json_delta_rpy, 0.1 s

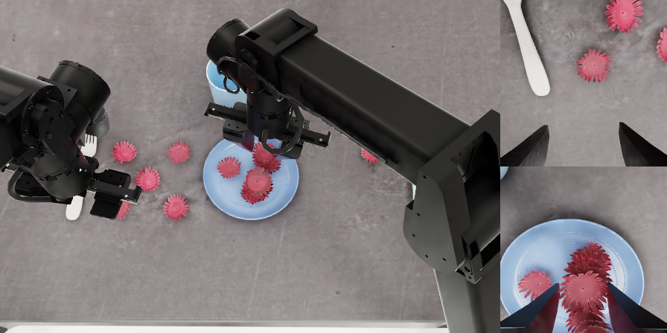R 328 -30 60, -1 -1 -100, -30 -95 1, 36. L 229 211 93, -1 0 -100, -25 -97 0, 54. Camera -5 6 730, 42 -2 -91, 0 -100 2

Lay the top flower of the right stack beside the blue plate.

{"right": {"position": {"x": 0.1, "y": -0.3, "z": 5.7}, "grip": 0.35}}
